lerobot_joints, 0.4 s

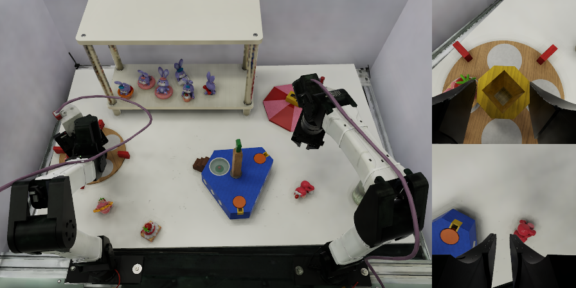R joints 16 90 81 -62 16 37, 315 -242 158, 38 -18 -91, -41 -91 1, 16. L joints 6 83 35 18 -32 -18, 362 424 85, 67 60 -43, 67 -74 1, 65. Camera -178 -6 942, 53 1 -85, 1 -100 -1
{"right_j1.pos": 16.1, "right_j2.pos": 89.8, "right_j3.pos": 80.6, "right_j4.pos": -62.3, "right_j5.pos": 15.6, "right_j6.pos": 37.0, "right_grip.pos": 20, "left_j1.pos": 5.7, "left_j2.pos": 83.4, "left_j3.pos": 34.7, "left_j4.pos": 18.0, "left_j5.pos": -32.0, "left_j6.pos": -18.3, "left_grip.pos": 78}

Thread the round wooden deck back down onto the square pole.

{"right_j1.pos": 16.1, "right_j2.pos": 89.8, "right_j3.pos": 80.6, "right_j4.pos": -62.3, "right_j5.pos": 15.6, "right_j6.pos": 37.0, "right_grip.pos": 19, "left_j1.pos": 5.7, "left_j2.pos": 83.5, "left_j3.pos": 34.8, "left_j4.pos": 18.4, "left_j5.pos": -30.3, "left_j6.pos": -17.2, "left_grip.pos": 31}
